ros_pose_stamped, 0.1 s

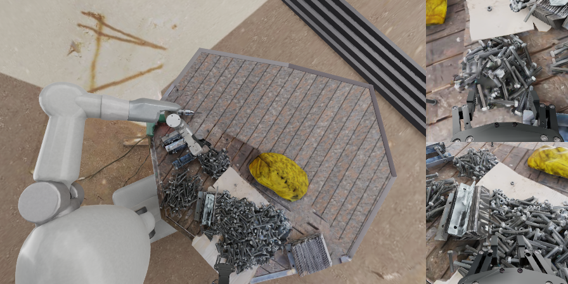R 369 -247 175, 43 77 -47, 87 -49 1, 24. L 448 215 112, 25 -70 -66, -96 -25 -10, 68. Camera 474 155 970, 4 11 -99, 93 -38 0
right_pose: {position: {x: 0.3694, y: -0.2473, z: 0.1747}, orientation: {x: -0.738, y: -0.436, z: -0.446, w: 0.259}}
right_gripper: {position: 0.0238}
left_pose: {position: {x: 0.4477, y: 0.2148, z: 0.1122}, orientation: {x: 0.709, y: -0.573, z: 0.351, w: 0.212}}
left_gripper: {position: 0.0683}

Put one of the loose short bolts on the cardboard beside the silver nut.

right_pose: {position: {x: 0.3694, y: -0.2474, z: 0.1746}, orientation: {x: -0.738, y: -0.436, z: -0.446, w: 0.259}}
right_gripper: {position: 0.0240}
left_pose: {position: {x: 0.4590, y: 0.2506, z: 0.1118}, orientation: {x: 0.736, y: -0.532, z: 0.363, w: 0.209}}
left_gripper: {position: 0.0690}
